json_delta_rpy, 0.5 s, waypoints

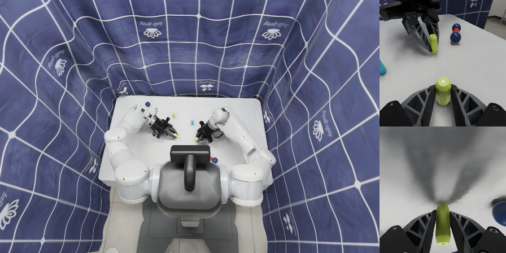R 367 -31 30, -22 52 -82, -92 -39 0, 18. L 392 105 31, -33 -80 -51, -92 38 0, 18. Camera -177 -8 1230, 47 2 -88, 3 -100 0

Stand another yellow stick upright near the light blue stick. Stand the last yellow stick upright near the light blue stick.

{"right": {"position": {"x": -2.1, "y": 1.9, "z": 3.9}, "rotation": {"roll": 0.3, "pitch": 0.2, "yaw": -0.2}, "grip": 0.41}, "left": {"position": {"x": 0.8, "y": 2.5, "z": 3.0}, "rotation": {"roll": 0.0, "pitch": -0.5, "yaw": -0.1}, "grip": 0.41}}
